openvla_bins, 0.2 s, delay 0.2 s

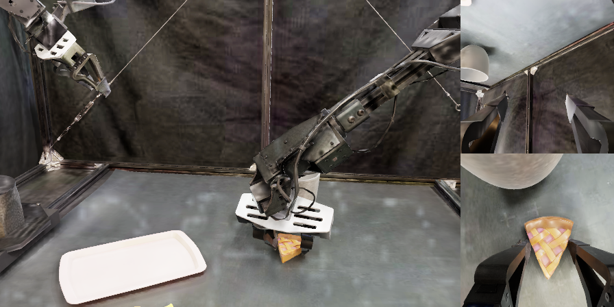R 104 159 713, 22 62 75, 92 13 -38, 41. L -253 -127 777, 55 55 63, -60 -25 76, 63. Camera 392, 0 -95 -31

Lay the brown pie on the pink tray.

125 106 120 126 124 126 0 128 128 128 128 128 128 255
